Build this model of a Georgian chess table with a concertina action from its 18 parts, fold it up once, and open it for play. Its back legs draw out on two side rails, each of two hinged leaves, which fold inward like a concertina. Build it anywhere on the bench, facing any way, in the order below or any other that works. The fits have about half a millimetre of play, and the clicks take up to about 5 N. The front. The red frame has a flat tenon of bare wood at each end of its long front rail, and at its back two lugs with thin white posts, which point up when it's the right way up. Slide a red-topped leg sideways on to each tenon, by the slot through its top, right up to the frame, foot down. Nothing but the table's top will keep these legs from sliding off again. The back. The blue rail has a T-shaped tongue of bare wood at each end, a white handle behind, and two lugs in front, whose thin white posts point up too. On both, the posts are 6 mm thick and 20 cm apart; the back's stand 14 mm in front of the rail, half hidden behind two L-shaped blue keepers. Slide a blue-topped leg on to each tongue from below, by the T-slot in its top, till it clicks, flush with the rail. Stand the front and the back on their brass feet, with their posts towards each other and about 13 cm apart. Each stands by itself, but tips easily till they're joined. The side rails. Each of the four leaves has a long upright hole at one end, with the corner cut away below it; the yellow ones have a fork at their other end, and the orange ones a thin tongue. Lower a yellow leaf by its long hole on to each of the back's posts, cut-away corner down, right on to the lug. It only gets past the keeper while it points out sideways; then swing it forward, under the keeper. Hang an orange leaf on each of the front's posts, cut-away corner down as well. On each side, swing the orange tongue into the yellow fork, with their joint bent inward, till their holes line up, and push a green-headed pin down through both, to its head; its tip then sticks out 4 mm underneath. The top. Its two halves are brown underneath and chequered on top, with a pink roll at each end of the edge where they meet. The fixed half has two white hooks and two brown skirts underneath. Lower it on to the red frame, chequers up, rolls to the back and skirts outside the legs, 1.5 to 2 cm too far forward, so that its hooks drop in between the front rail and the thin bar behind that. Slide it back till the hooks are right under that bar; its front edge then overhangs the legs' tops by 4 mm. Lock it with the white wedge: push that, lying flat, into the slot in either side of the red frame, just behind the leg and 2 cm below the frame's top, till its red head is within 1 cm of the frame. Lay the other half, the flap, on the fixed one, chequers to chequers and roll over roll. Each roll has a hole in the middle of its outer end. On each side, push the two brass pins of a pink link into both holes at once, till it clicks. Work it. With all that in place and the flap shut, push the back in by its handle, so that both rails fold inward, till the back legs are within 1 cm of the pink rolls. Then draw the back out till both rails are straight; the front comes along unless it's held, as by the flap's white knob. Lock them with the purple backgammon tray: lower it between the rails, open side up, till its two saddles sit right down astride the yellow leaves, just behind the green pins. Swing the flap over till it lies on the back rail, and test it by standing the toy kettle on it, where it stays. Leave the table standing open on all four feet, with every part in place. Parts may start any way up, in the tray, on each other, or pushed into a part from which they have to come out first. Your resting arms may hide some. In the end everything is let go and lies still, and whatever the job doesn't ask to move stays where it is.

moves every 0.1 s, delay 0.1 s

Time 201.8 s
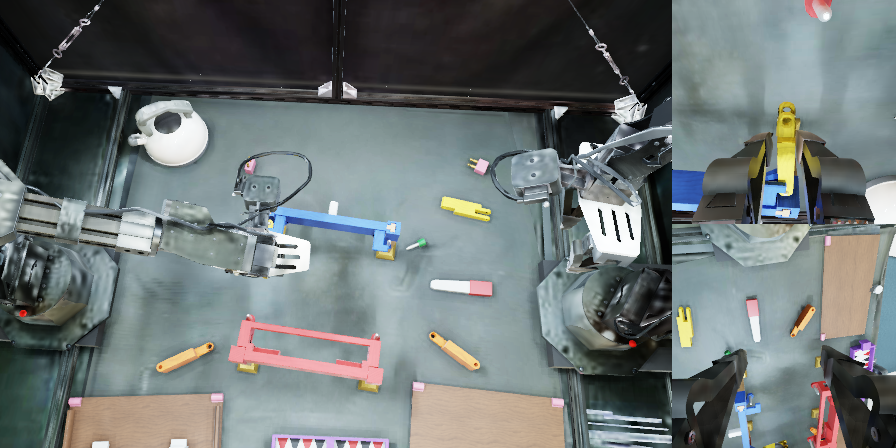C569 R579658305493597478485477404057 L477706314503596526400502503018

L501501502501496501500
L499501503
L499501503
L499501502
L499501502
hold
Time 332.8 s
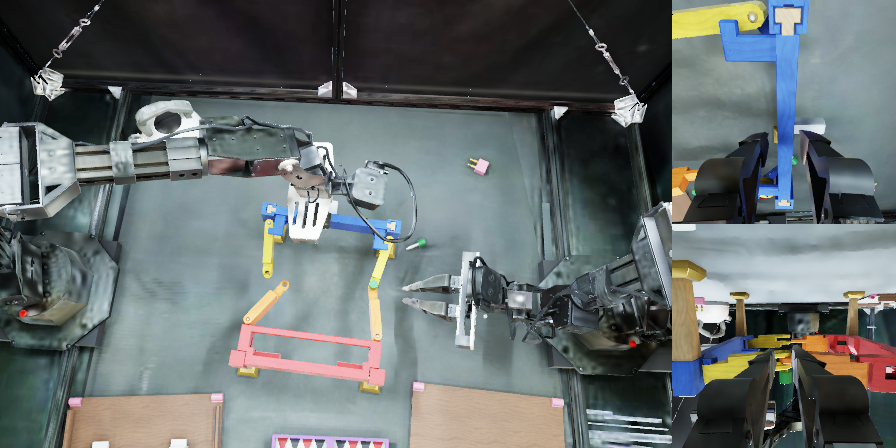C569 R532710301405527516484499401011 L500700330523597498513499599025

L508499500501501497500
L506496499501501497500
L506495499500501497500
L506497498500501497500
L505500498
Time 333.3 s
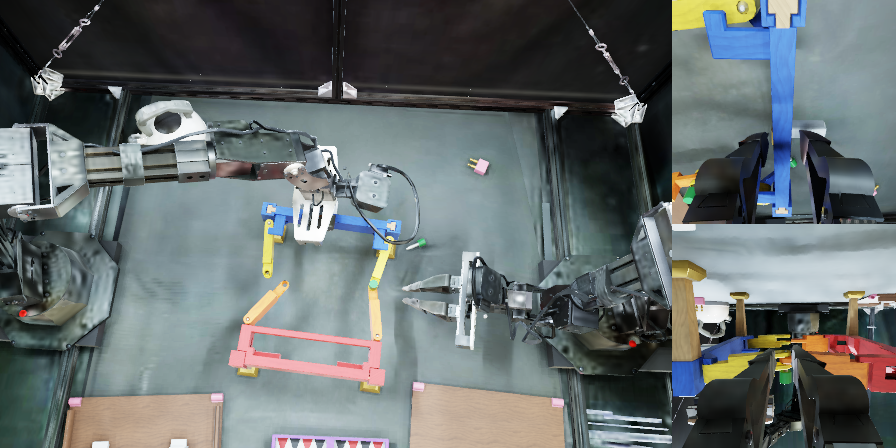C569 R532710301405527516484499401011 L502703331524597498513499599025

L505500498
L503499497
L501499497
L500499498500501499475
L501499497500501499475
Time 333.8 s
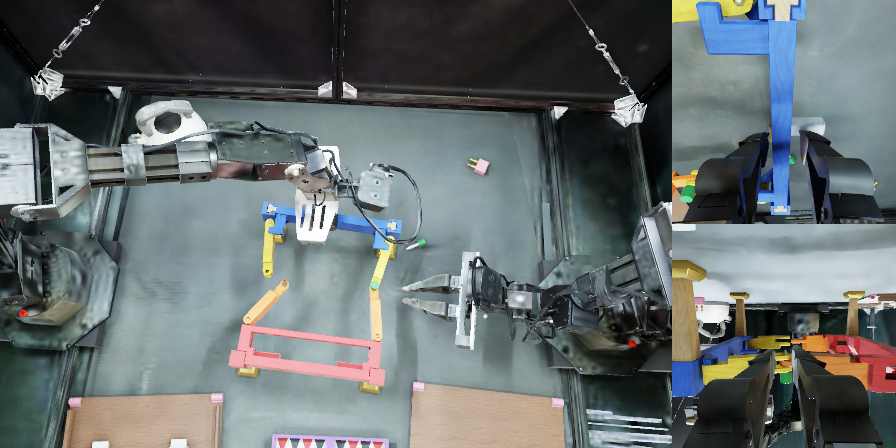C569 R532710301405527516484499401011 L503703331526597498513498599020

L500500497500501500486
L500498497500501500486
L500498497500501500486
L500499497
L500498497
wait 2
L500499498
hold
L498499497
L497499495
L495499493500499500490
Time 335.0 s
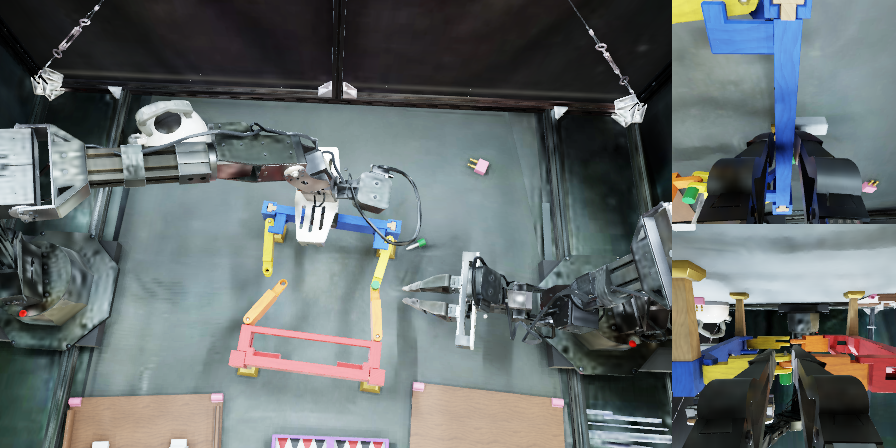C569 R532710301405527516484499401011 L503703331526597498513498599014

L495500492
L496499494
L499500495
L499500496
L500499496
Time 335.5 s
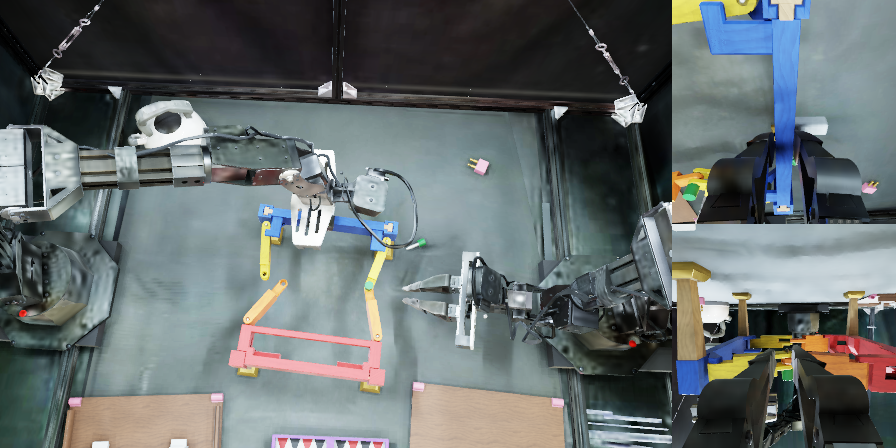C569 R532710301405527516484499401011 L502703330526596499513498599014

L500499496
L500499496
L500499497
L500500497
L500500497
hold
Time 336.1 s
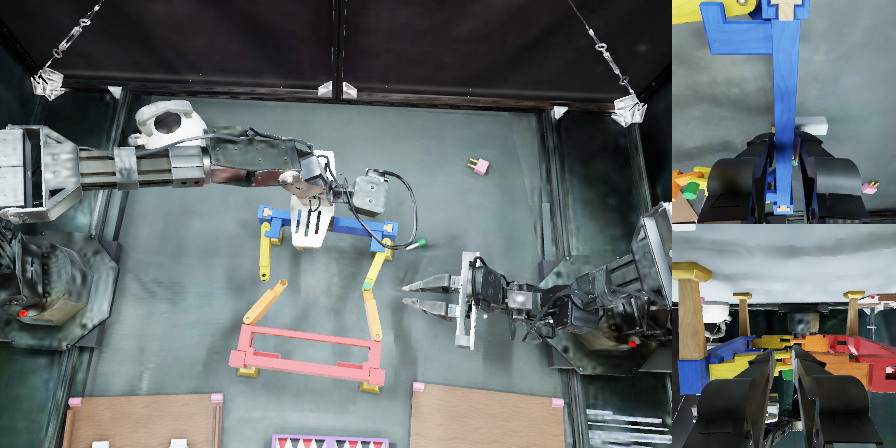C569 R532710301405527516484499401011 L501703329526597499512498599014

hold
hold
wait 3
L500499500500500500514
L500499500500500500511
L501500500500500500508
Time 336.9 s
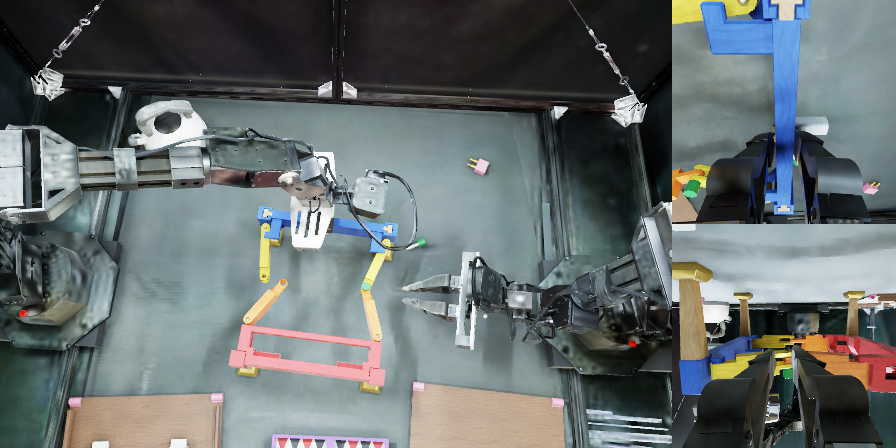C569 R532710301405527516484499401011 L501703328526597498513498599020

L501500503
L500500503
L500500503
L498490503
L495481503
L487464505501499499500
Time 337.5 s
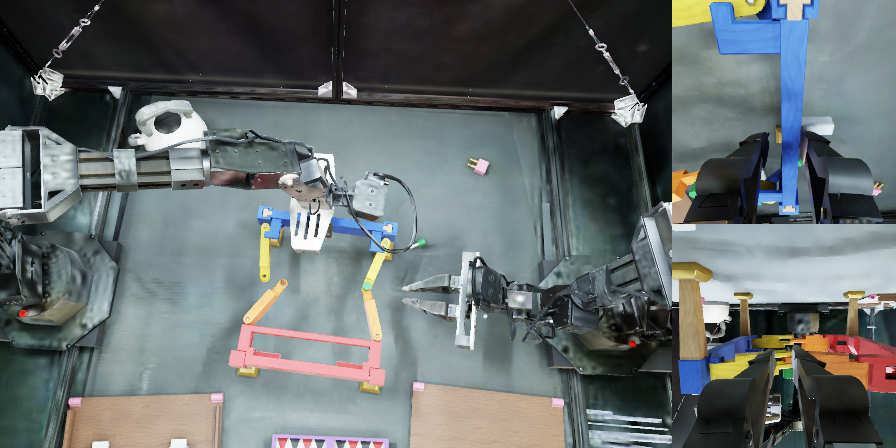C569 R532710301405527516484499401011 L500703328524597498513499599024

L483447508501498497500
L472439512502496495500
L463439516503495494500
L455443516503494493500
L449449514503494495500
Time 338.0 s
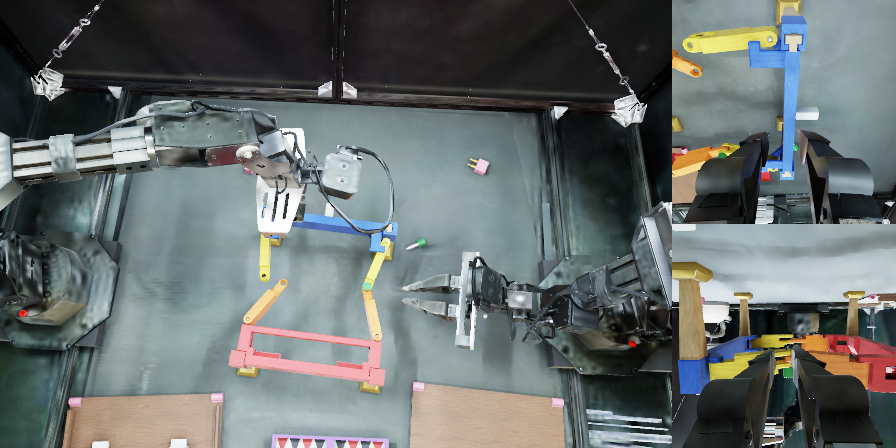C569 R532710301405527516484499401011 L489683329527596499510498599024

L446454511503494495500
L443459509503494496500
L456472507503495497500
L471483506502496498500
L483491505501497499500
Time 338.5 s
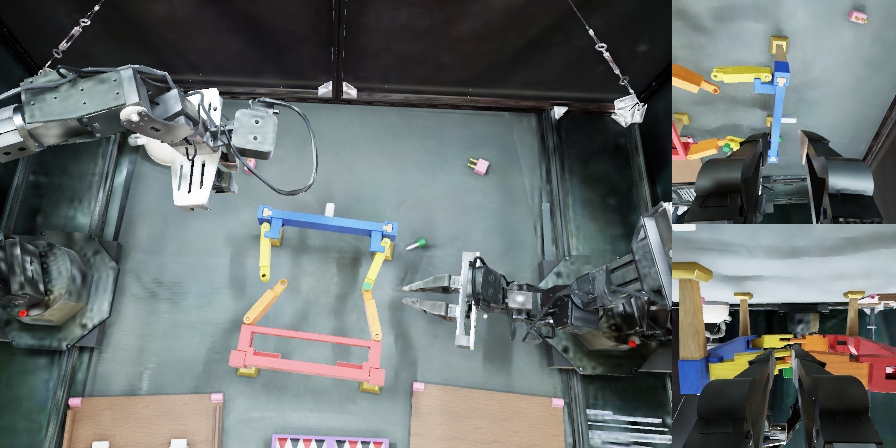C569 R532710301405527516484499401011 L468666332533594504503495600024

L488495505
L490496505
L491496505501498499500
L492496505
L492496505
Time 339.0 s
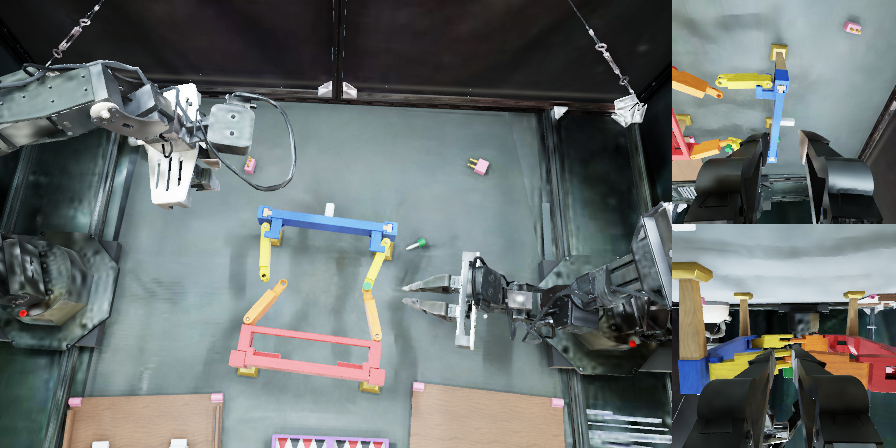C569 R532710301405527516484499401011 L463663332534594505501494600024

L493497506
L496499505
L498500505
L500500505
L500500505
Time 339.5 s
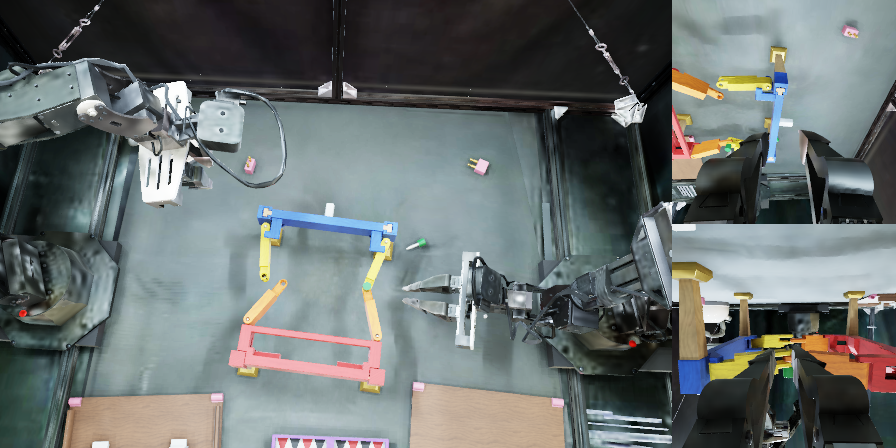C569 R532710301405527516484499401011 L461662332534594505500494600024

L500500505
L500500504
L501500503
L501500502
L501500502
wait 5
L508507493497493502500
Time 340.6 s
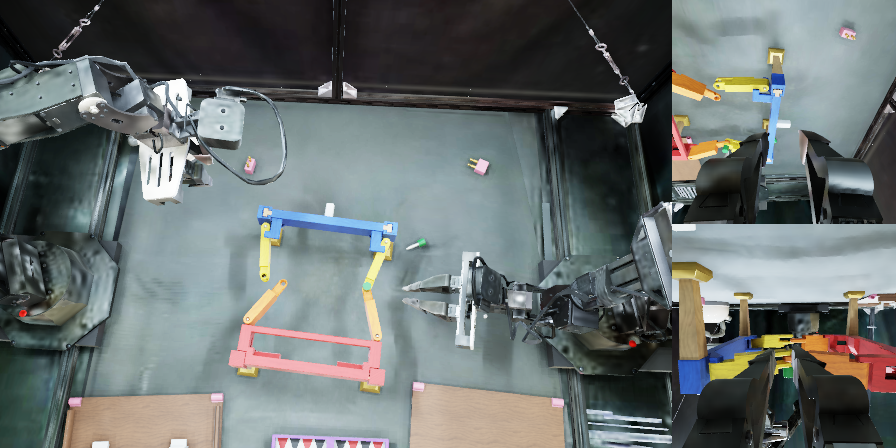C569 R532710301405527516484499401011 L461663333534594506500494600024

L515516486493487504500
L520522477490484505500
L521524473490484506500
L520525471491483507500
L519525470491482507500
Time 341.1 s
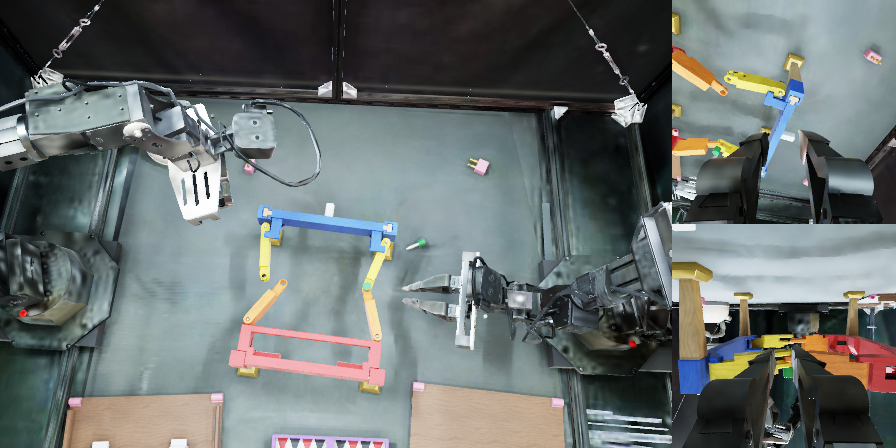C569 R532710301405527516484499401011 L467671326526597501477505597024

L518526469492482507500
L516526470493482508500
L511516479496489505500
L509516477497489505500
L510519475497486506500
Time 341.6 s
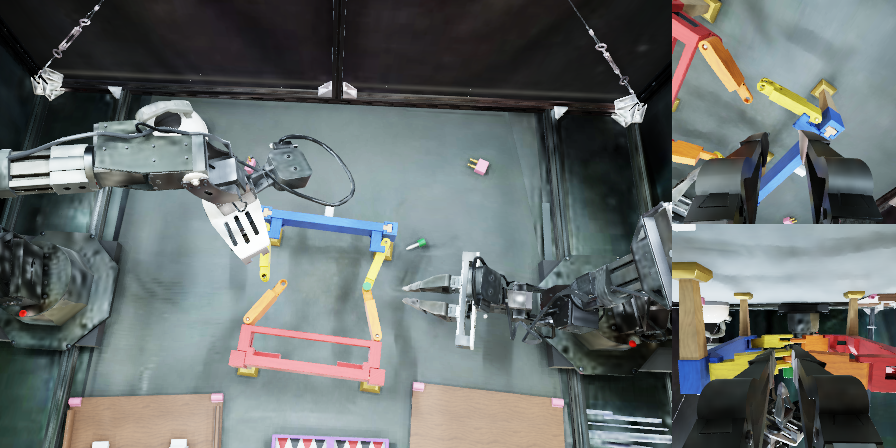C569 R532710301405527516484499401011 L473682315515599497452510587024

L508515478498490505500
L507516477498489505500
L506520474498485506500
L505515478499489505500
L504518476499490505500
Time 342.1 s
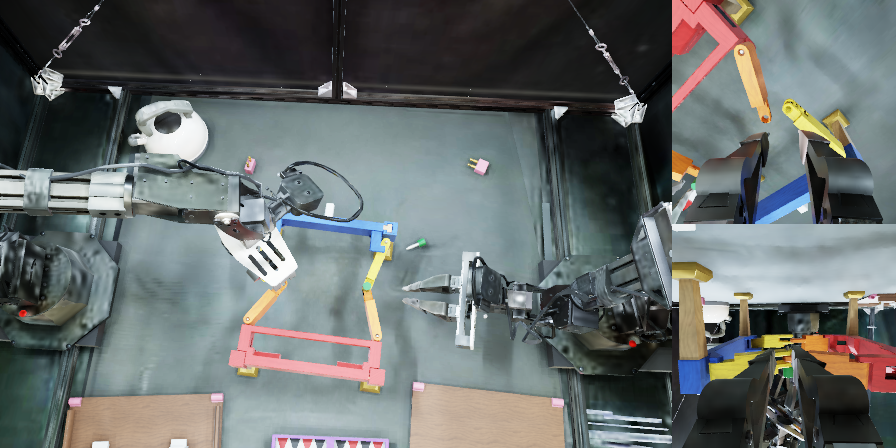C569 R532710301405527516484499401011 L476691306506600495434507574024

L504520477500488506500
L503519479500489505500
L501518484500493503500
L500517490501496502500
L498514494
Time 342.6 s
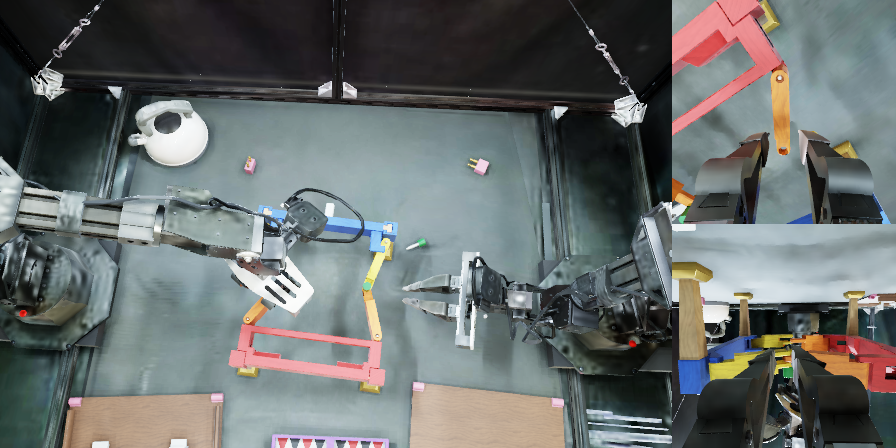C569 R532710301405527516484499401011 L478700298500600495423503563024

L495514495
L495513496
L494512497
L494507497500500501493
L494504497500500501493
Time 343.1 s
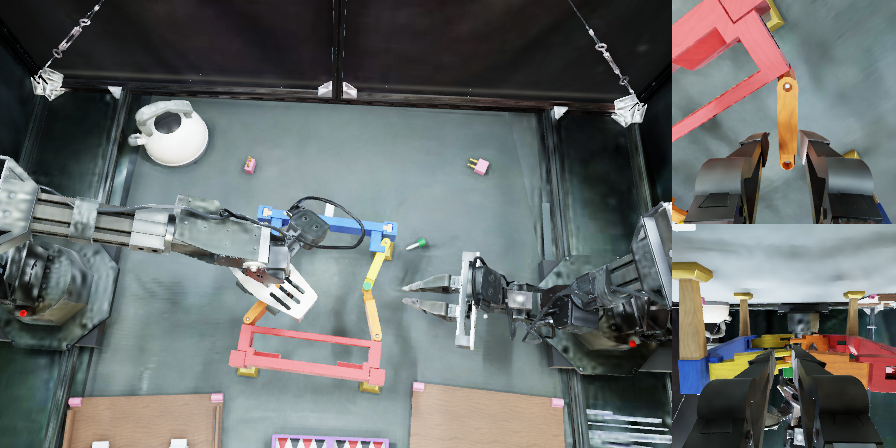C569 R532710301405527516484499401011 L479705297500600496422503562023

L494502497
L494501497
L494501497
L494501497
L497499499501498500500
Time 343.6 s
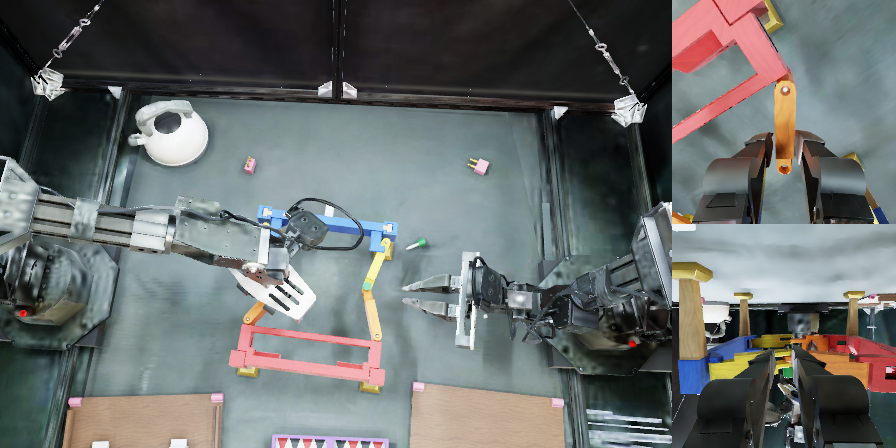C569 R532710301405527516484499401011 L478706297499600496422502562018

L498497501502497499500
L499497503502495499500
L499496504501494499500
L499497504500494499500
L499497505500494499500
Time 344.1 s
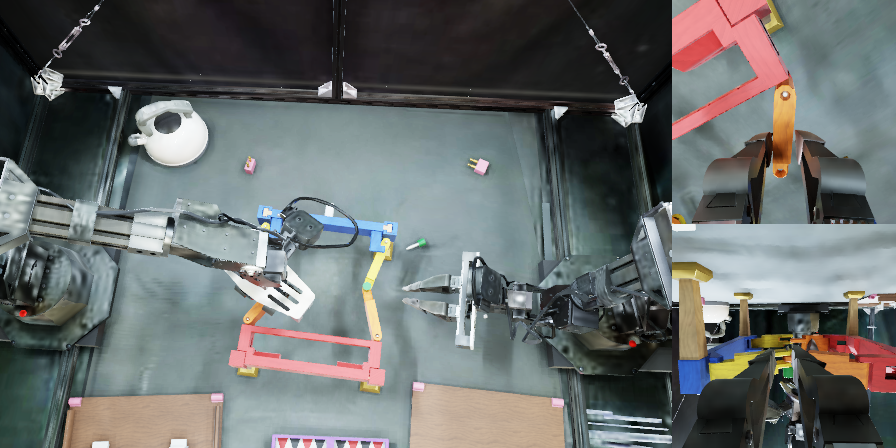C569 R532710301405527516484499401011 L477706297499600497418501557018

L499496505500494499500
L499497506500493499500
L499496506500493499500
L498497505500493499500
L497496505501493499500
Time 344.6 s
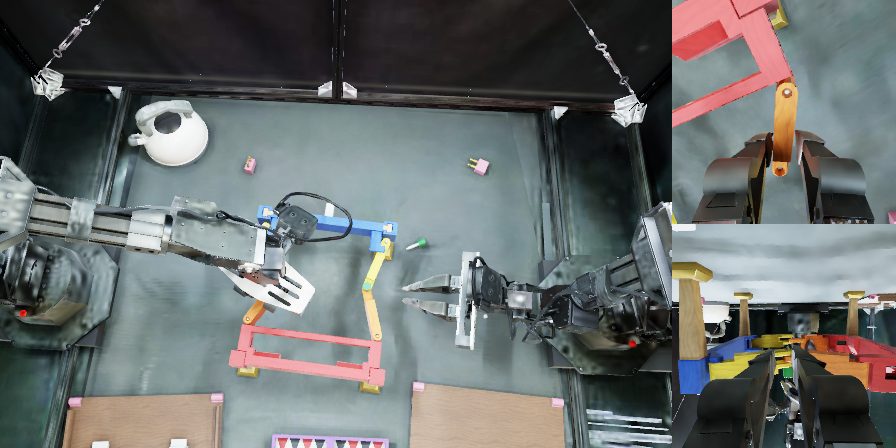C569 R532710301405527516484499401011 L477706298499600497414501550018

L497497505500493499500
L498497505500495499500
L499497504
L499497503
L500497503
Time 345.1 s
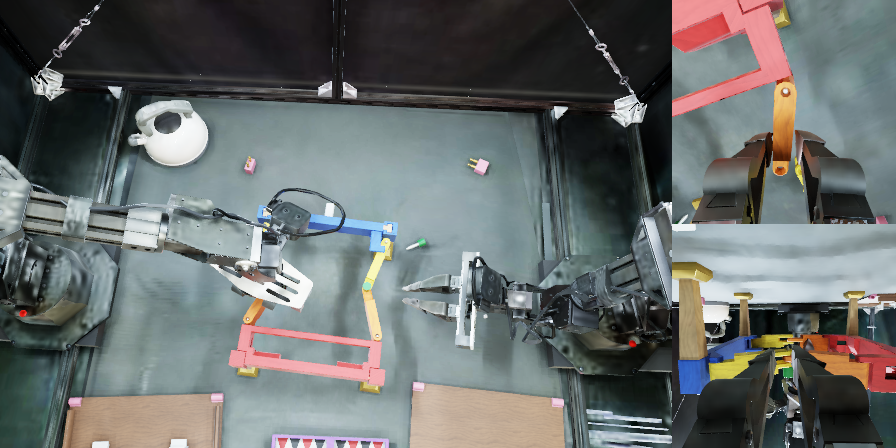C569 R532710301405527516484499401011 L476706299500600497411501545018

L499497503
L500497503
L500498502
hold
hold
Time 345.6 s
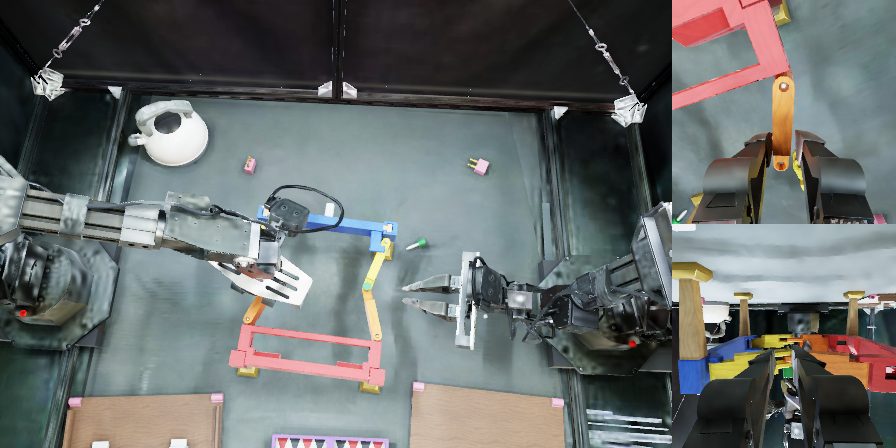C569 R532710301405527516484499401011 L476706299500600497410502544018

hold
L500500499500500500512
L500500500500500500512
L500500500500500500508
hold
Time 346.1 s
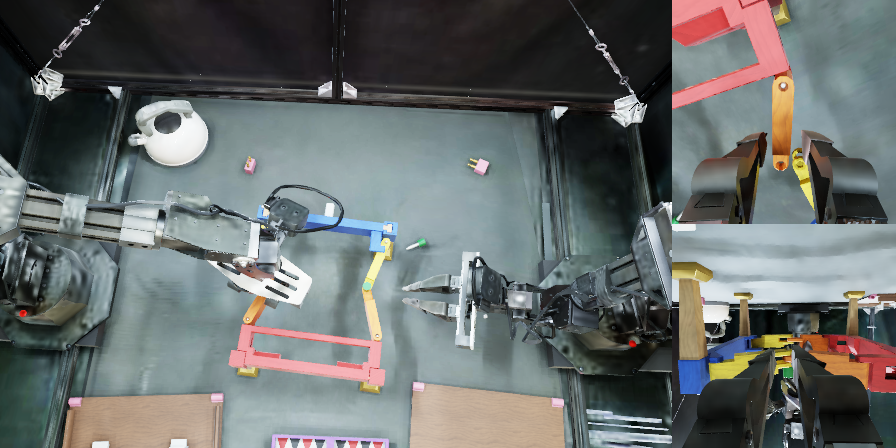C569 R532710301405527516484499401011 L476706299500600497410502543029

hold
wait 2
L500491500
L500481501
L503472504501496500522
L506466507501492499522
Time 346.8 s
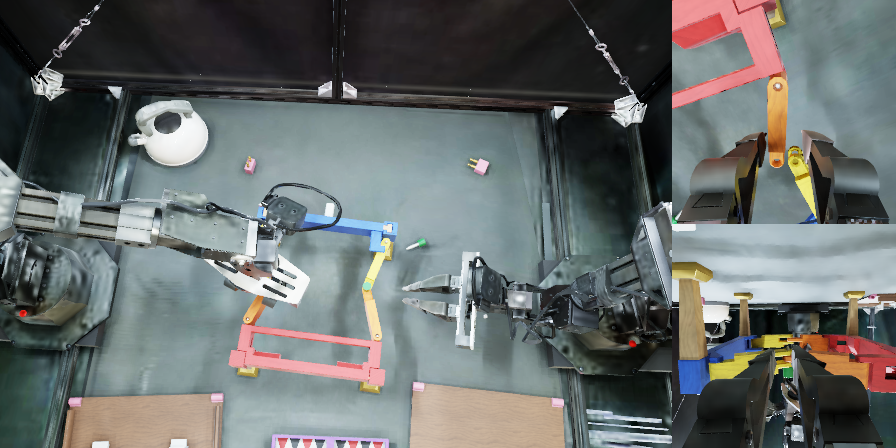C569 R532710301405527516484499401011 L475703299499600497410500543034

L507477512501486499513
L507490516502481499500
L507497512502487499500
L507501510501490498500
L507504508501491499500
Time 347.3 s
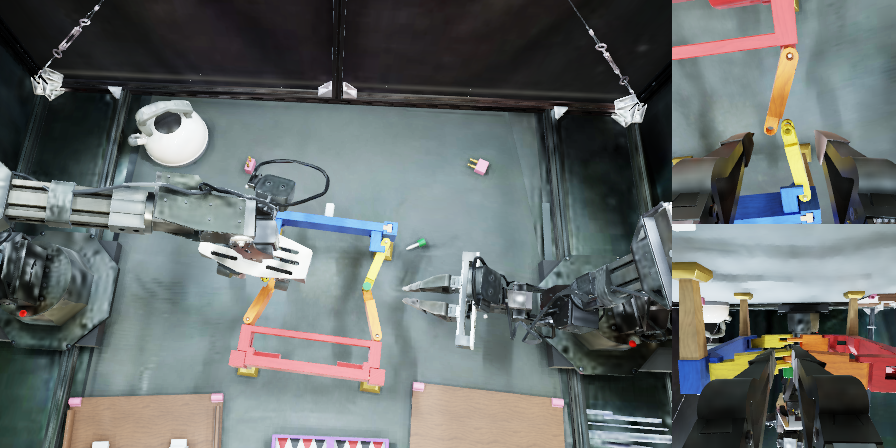C569 R532710301405527516484499401011 L476697304499600499403500524051

L505506509501490499500
L504506506501493500500
L502508504501497501500
L501511502
L500513501500499501500
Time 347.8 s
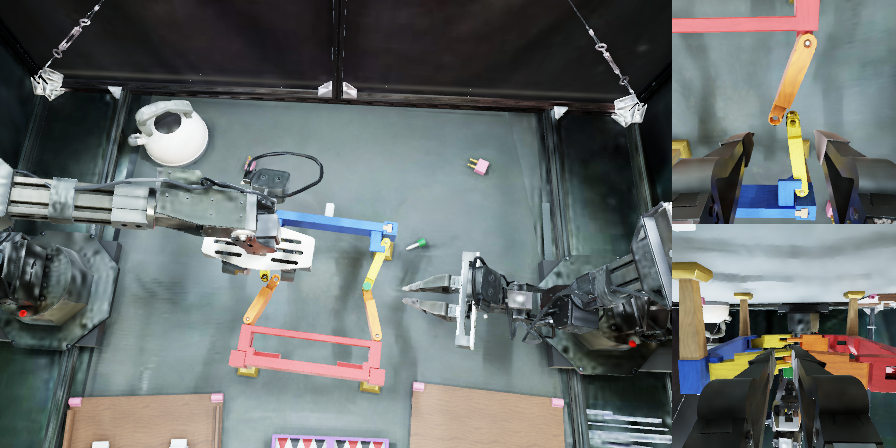C569 R532710301405527516484499401011 L478697306502600500401502514051

L500514501
L500510501
L500508502
L500506501
L500505501
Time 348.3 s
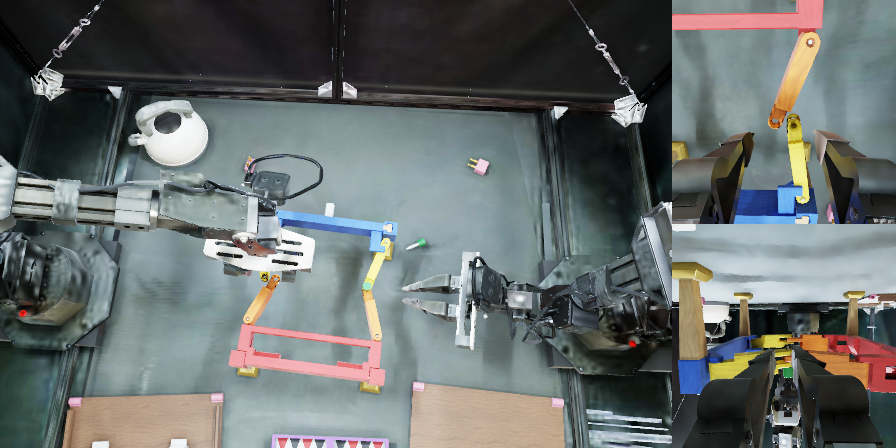C569 R532710301405527516484499401011 L478700306502600500401502513051

L500505500
L500505500
L500504500
hold
hold
hold
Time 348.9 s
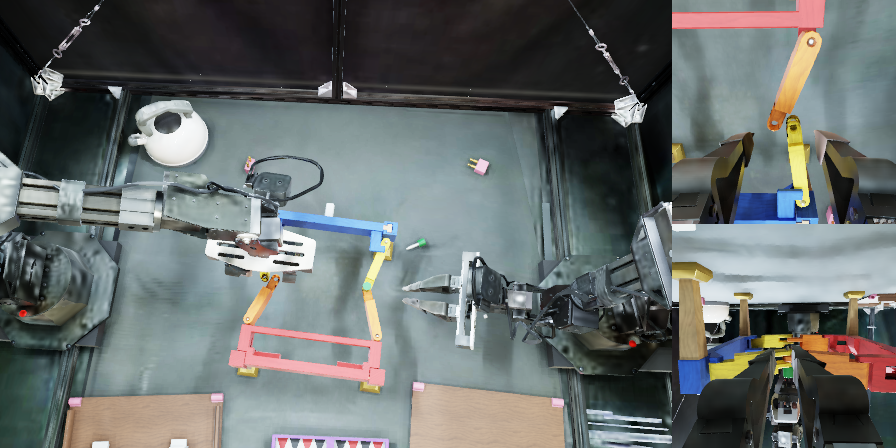C569 R532710301405527516484499401011 L478701306501600500401501513051

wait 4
L500506500
L500510500
L500511500
L500509500
L500509500
L500509500
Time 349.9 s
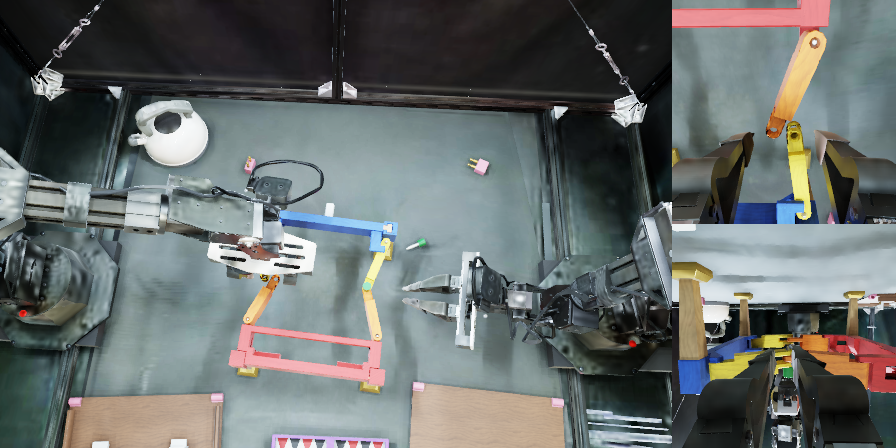C569 R532710301405527516484499401011 L478705306501600500401501513051

L500509500
L500506500
L499503500500500500493
L499501500500500500493
L500501500500500500495
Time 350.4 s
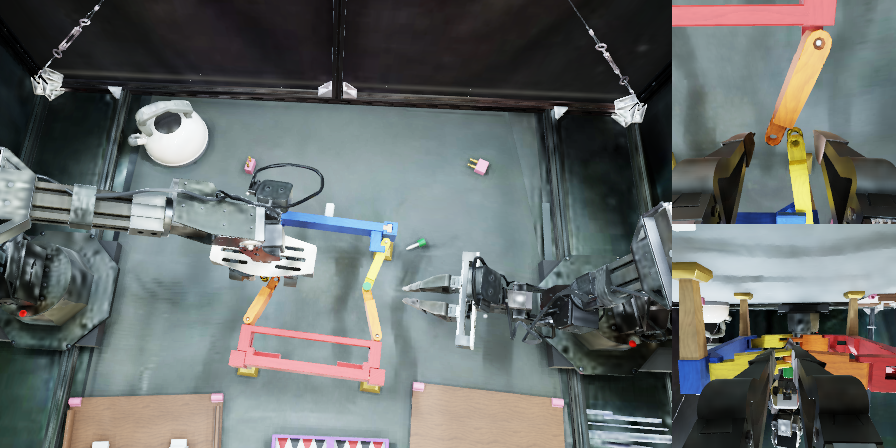C569 R532710301405527516484499401011 L478707306501600500401501513047

hold
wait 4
L500499500500500500495
L500499500500500500495
L500500501500500500493
L500499501500500500495
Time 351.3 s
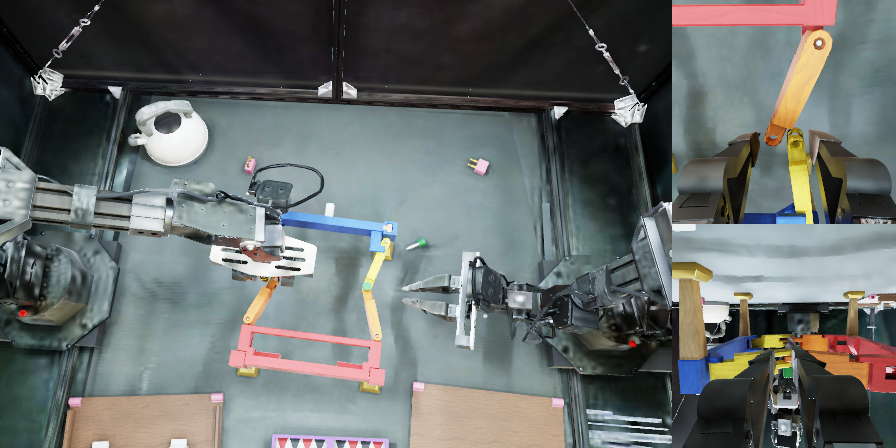C569 R532710301405527516484499401011 L478708306501600500401501513039

L500499501500500500493
L500499501500500500495
L500499501500500500493
L501499500500500500495
L501499501500500500493
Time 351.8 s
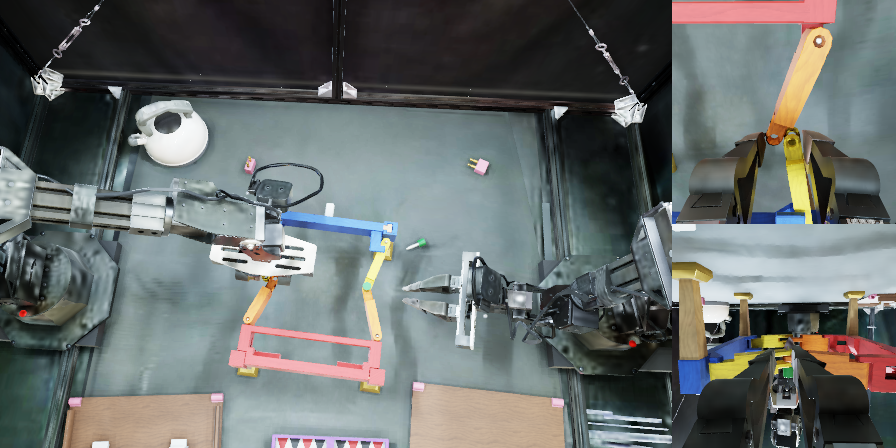C569 R532710301405527516484499401011 L478708307501600500401501512029

L501499501500500500495
L501499501500500500492
L502499501500500499492
L502500501500500499489
L502500500500500499489
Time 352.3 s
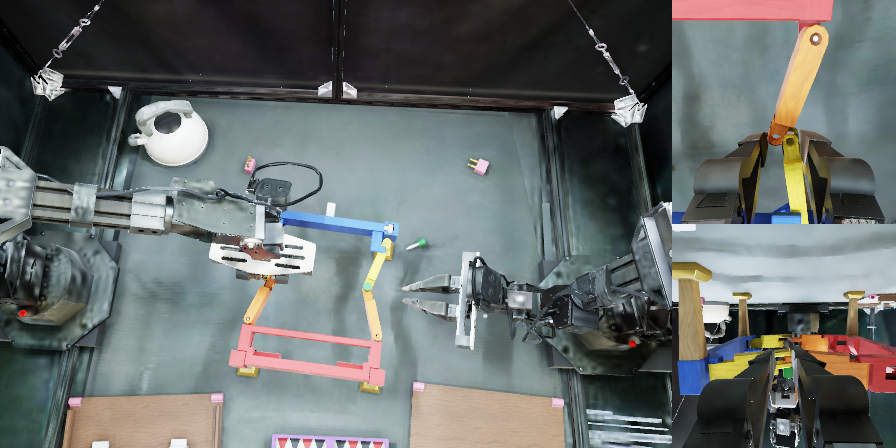C569 R532710301405527516484499401011 L478708307500600500401500512026

L502499499500501500490
hold
hold
hold
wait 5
L500499500
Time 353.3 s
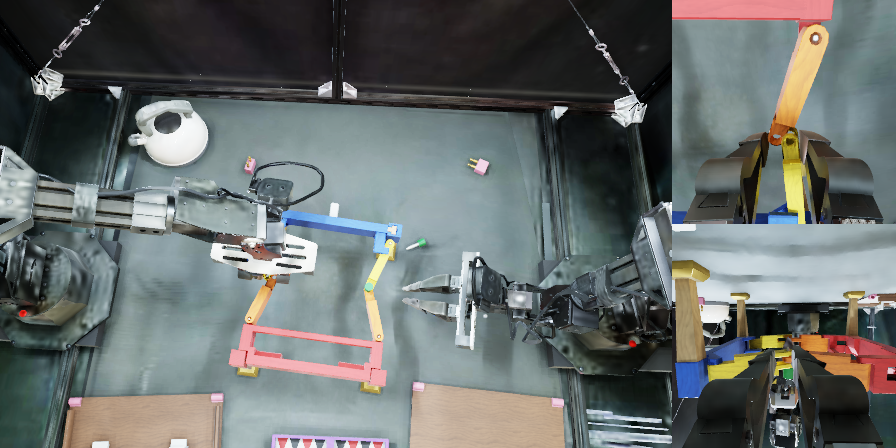C569 R532710301405527516484499401011 L478708307500600500401500512025

hold
L499499500
L500498500
L500498500
hold
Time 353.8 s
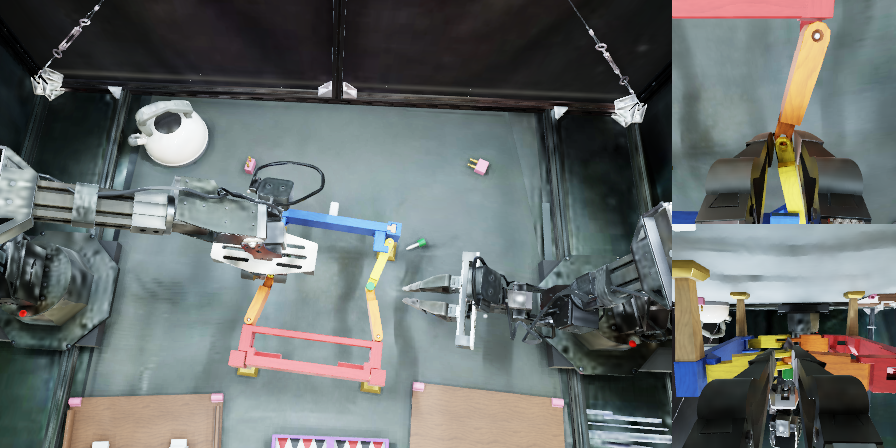C569 R532710301405527516484499401011 L478707307500600500401500513016

L500500500
hold
L500501500
hold
L499502500
L499502500
L499502500
L498502500
L498502500
L498502499
L498502500
L498502500
L498501500
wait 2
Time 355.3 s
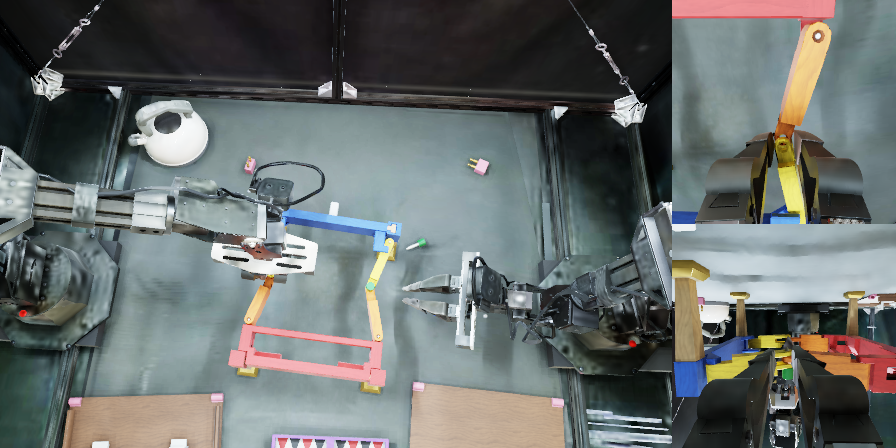C569 R532710301405527516484499401011 L478708307500600500401500513016

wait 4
R499493503493503501523 L500499500500499500512
R498486506486506502523 L500499500500499500512
R498481508481508503514 L501488500500500499508
R498479510480508504500 L501477500
R499478510479508504500 L502467500
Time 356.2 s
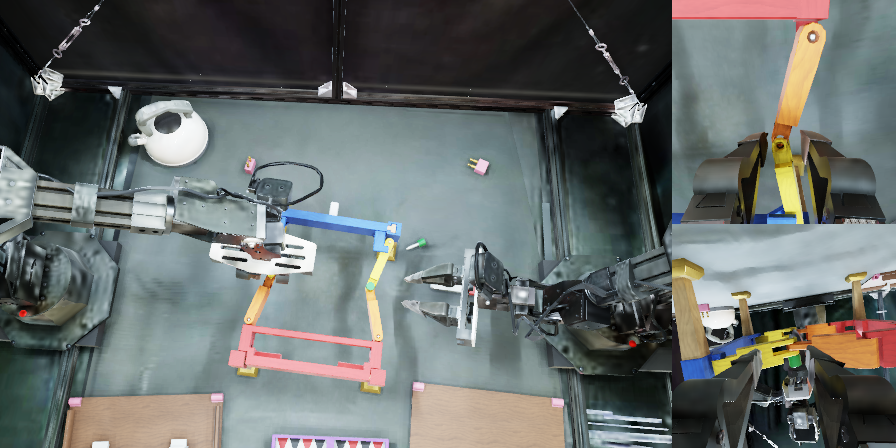C569 R532705302405527517478482404034 L477707307499600500401499513027

R499477510479508504500 L504462500
R500477509479508505500 L505465500
R500476509480508505500 L505469501
R501475509480508505500 L505479501
R502474509479507505500 L505487500
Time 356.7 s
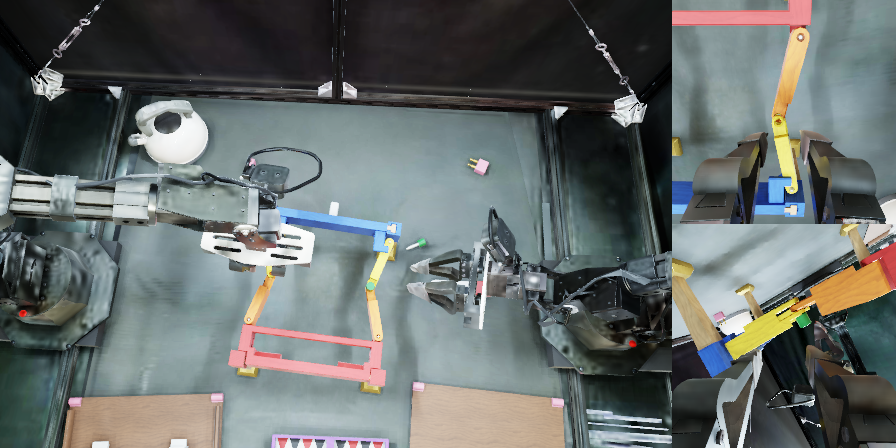C569 R533696306406526519470451418034 L477695307499600500401499513027

R503473509479507506500 L504492500
R504472509480507506500 L504493500
R504473508480507506500 L505493501
R503474507480507505500 L505494501
R498478507480507502500 L504495500
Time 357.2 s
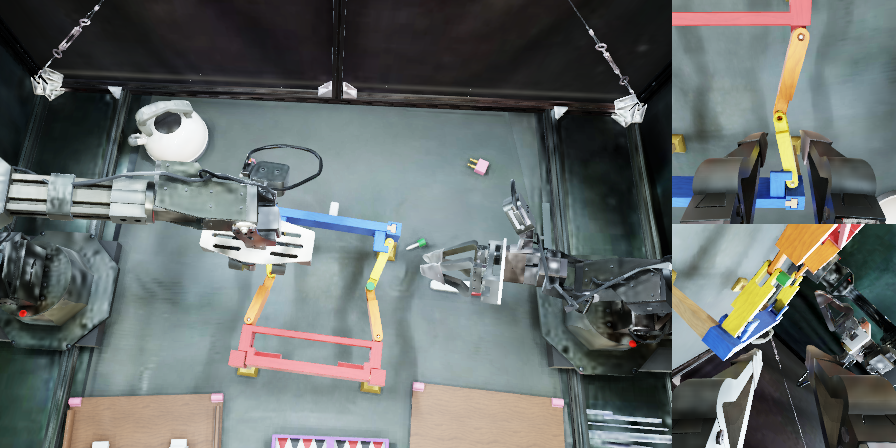C569 R537687309406525521467424444034 L477693307500600500401500513027

R494481507480507499500 L502498500
R489487508481507495500
R485490508481506492500
R483493509482507491500
R482495510483507489500
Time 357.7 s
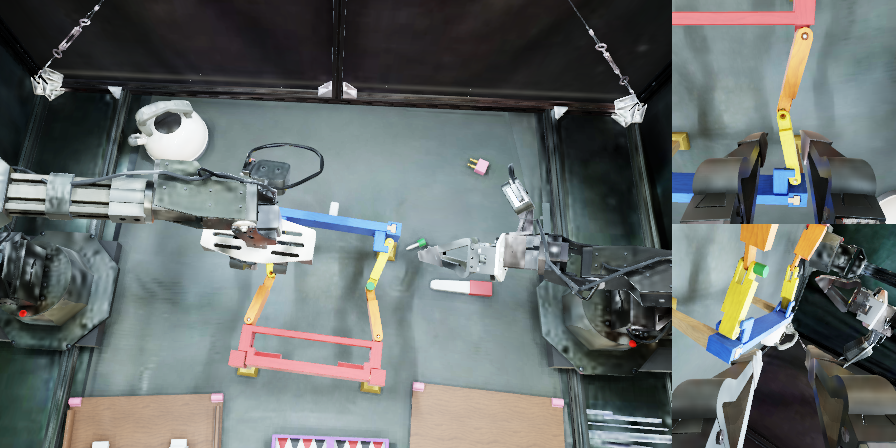C569 R535682311410537521458413474034 L478693307501600500401501513027

R483496510483508489500
R485495509483508488500
R487493510483509489500
R488493510485509488500
R490491512485510488500
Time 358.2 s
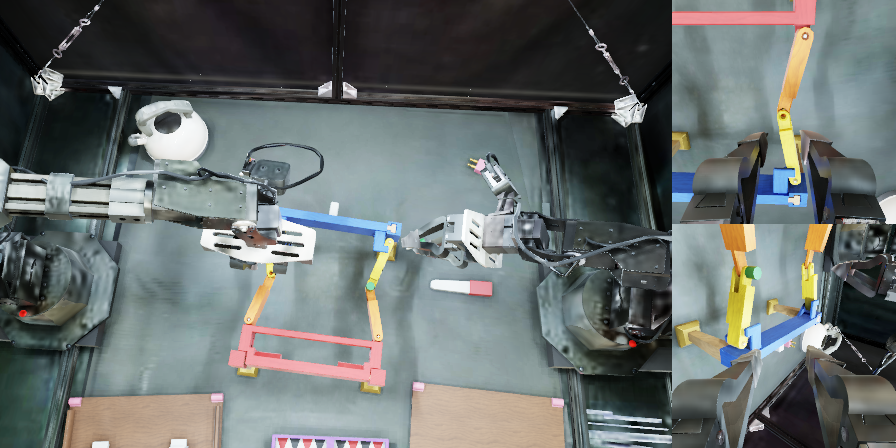C569 R530682314420558518442419506034 L478693307501600500401501513027

R492491512486510488500
R495489512486511489500
R496489512486512489500
R498488513487512488500
R500488513487513488500
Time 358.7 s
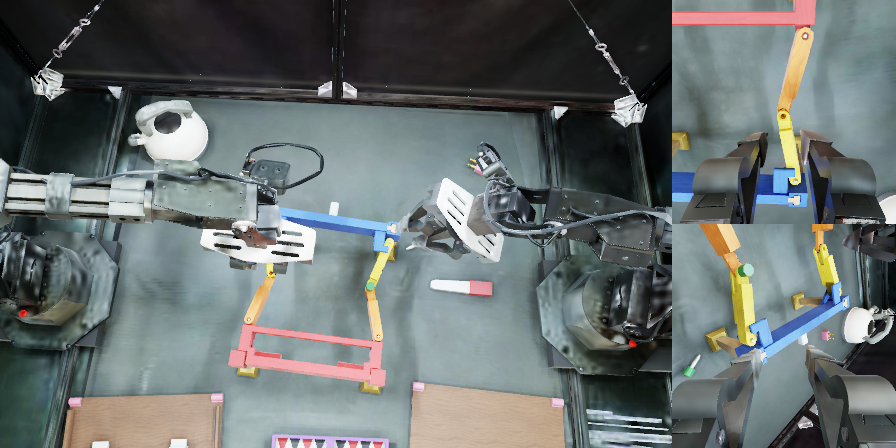C569 R529681318435575514433435535034 L478693307501600500401501513027

R502486514488514488500
R503485514489514489500
R505484514489514488500
R506483514490515488500
R508482514490516488500
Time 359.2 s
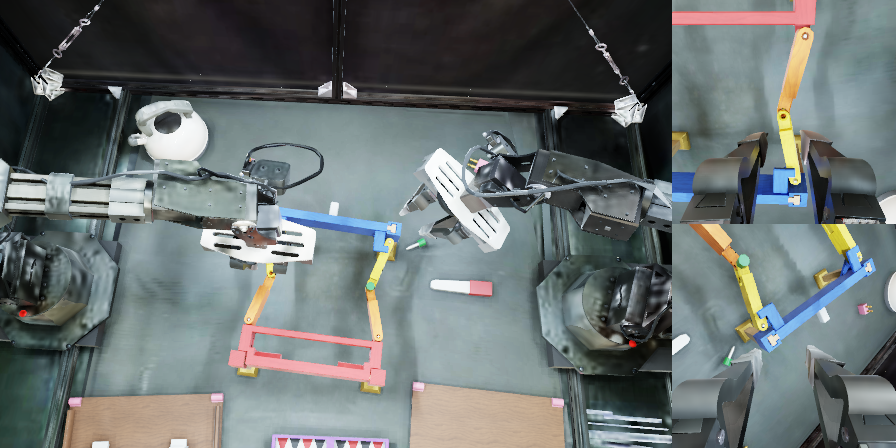C569 R532677322454588510433458561034 L478693307501600500401501513027

R509482513491516488500
R511481513491516488500
R513480513492516488500
R514479513493517488500
R515478513493517488500
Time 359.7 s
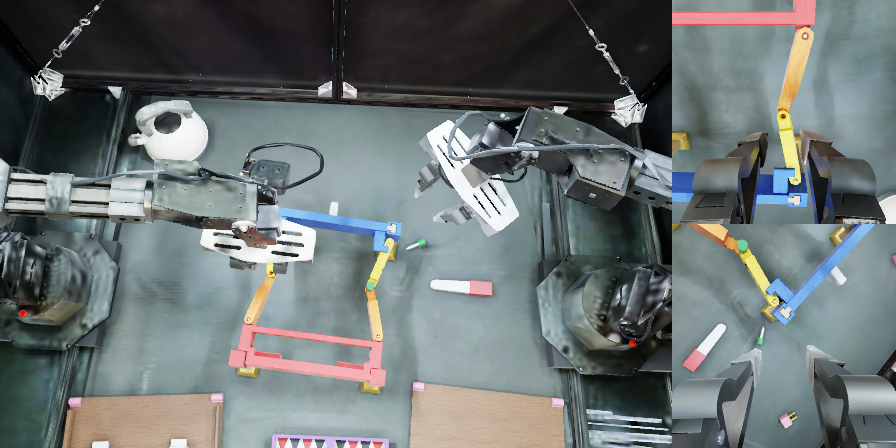C569 R538672326473596504445482582034 L478693307501600500401501513027

R515481512493517488500
R515485513494518487500
R506504512496513491500
R499521511498508494500
R495529510499505497500
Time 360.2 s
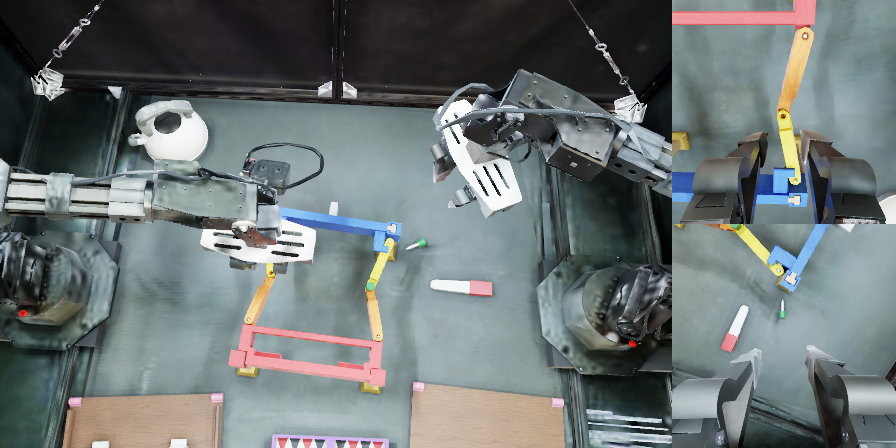C569 R543670329491600498464499593034 L478693307501600500401501513027

R496535508499504498500
R496538507
R496539505
R498529505
R499529503
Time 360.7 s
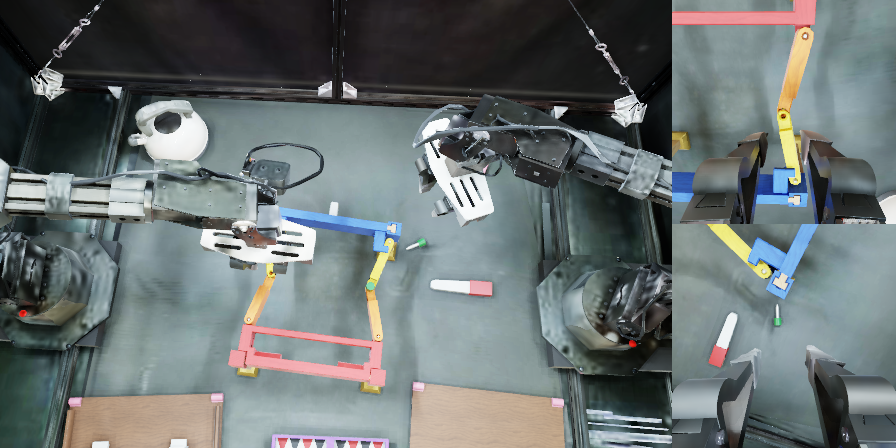C569 R540686332493600497467500594034 L478693307501600500401501513027

R500534502
R501537502
R502529501
R502524500
R503522500
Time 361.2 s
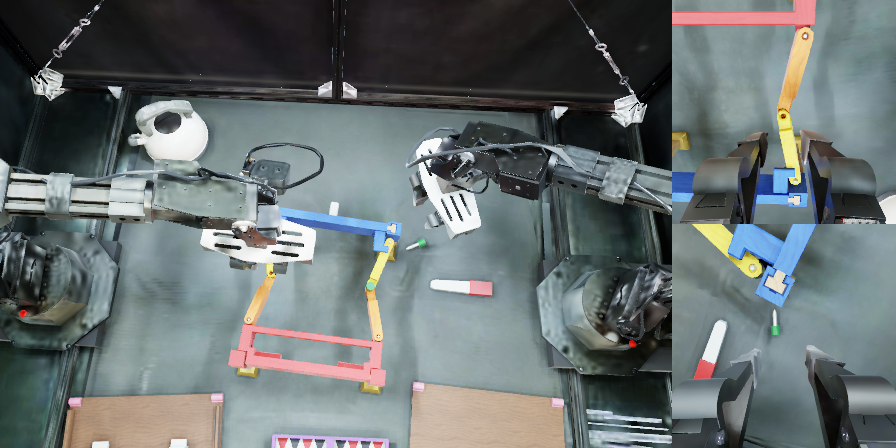C569 R541700332492600497468500595034 L478693307501600500401501513027

R504520500
R504516500
R503513500
R502510501
R502508501
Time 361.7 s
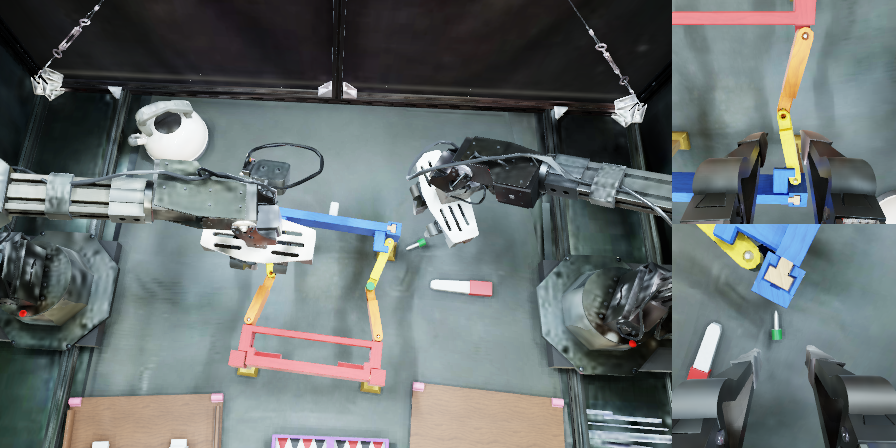C569 R542708331492600497468500595034 L478693307501600500401501513027

R502507501
R502507501
R502507501
R502505501
R501502501
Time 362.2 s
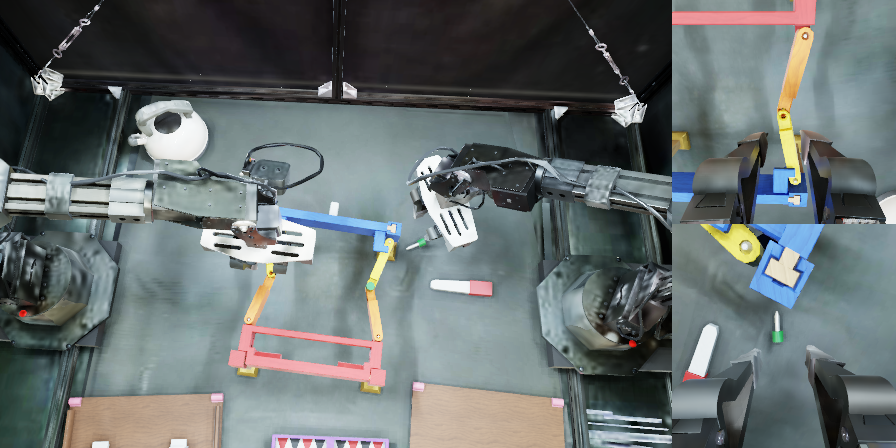C569 R543711331492600497468500595034 L478693307501600500401501513027

hold
hold
hold
hold
hold
hold
